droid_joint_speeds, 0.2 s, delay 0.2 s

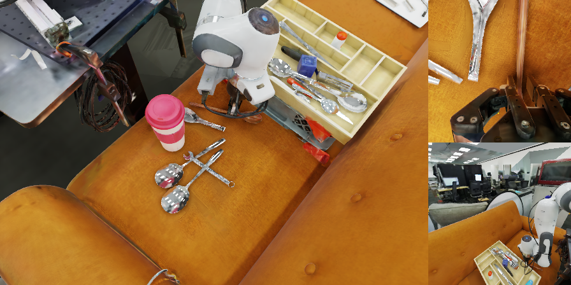R joints 13 78 0 -108 -10 178 4, 403 101 20, -13 -4 -99, -29 96 0, 24. Camera 611 -325 730, -25 38 -89, 85 53 -1

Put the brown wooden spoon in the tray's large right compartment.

[0.02, 0.00, -0.01, 0.01, 0.00, -0.03, -0.01, 1.00]
